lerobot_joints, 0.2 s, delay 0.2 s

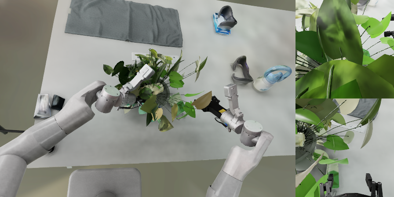R joints 2 27 33 -97 -11 40 69, 465 -443 162, 77 30 -57, 37 -93 1, 70. L joints -51 7 61 -76 -62 45 2, 486 -199 144, 33 -76 -57, -81 -53 24, 4. Camera 153 -17 874, 39 -20 -90, -6 -98 19
{"right_j1.pos": 2.2, "right_j2.pos": 27.0, "right_j3.pos": 33.3, "right_j4.pos": -96.6, "right_j5.pos": -11.4, "right_j6.pos": 40.2, "right_j7.pos": 68.8, "right_grip.pos": 100, "left_j1.pos": -51.1, "left_j2.pos": 7.0, "left_j3.pos": 60.7, "left_j4.pos": -76.4, "left_j5.pos": -62.2, "left_j6.pos": 44.9, "left_j7.pos": 2.4, "left_grip.pos": 6}

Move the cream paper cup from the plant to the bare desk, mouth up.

{"right_j1.pos": 2.2, "right_j2.pos": 27.0, "right_j3.pos": 33.3, "right_j4.pos": -96.6, "right_j5.pos": -11.4, "right_j6.pos": 40.2, "right_j7.pos": 68.8, "right_grip.pos": 100, "left_j1.pos": -52.7, "left_j2.pos": 6.6, "left_j3.pos": 57.5, "left_j4.pos": -79.5, "left_j5.pos": -65.2, "left_j6.pos": 49.6, "left_j7.pos": 5.8, "left_grip.pos": 0}
